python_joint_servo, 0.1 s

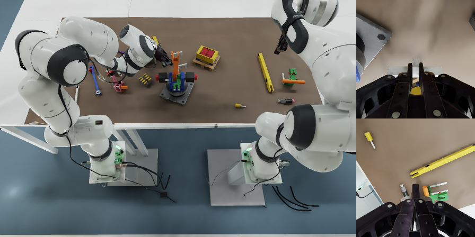R joints -21 -37 14 -137 9 102 -79, 370 -423 273, 0 1 -100, 93 -36 0, 0. L joints 5 5 -44 -136 -60 161 -87, 479 71 74, 21 -54 -81, 95 31 4, 12. Camera -294 6 982, 42 2 -91, 1 -100 -2
right.servo_j([-0.358, -0.644, 0.239, -2.385, 0.157, 1.773, -1.386])
right.gripper.move(0.000)
left.servo_j([0.085, 0.091, -0.766, -2.379, -1.045, 2.814, -1.521])
left.gripper.move(0.012)

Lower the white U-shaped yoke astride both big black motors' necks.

left.servo_j([0.109, -0.087, -0.725, -2.371, -0.792, 2.583, -1.587])
left.gripper.move(0.000)
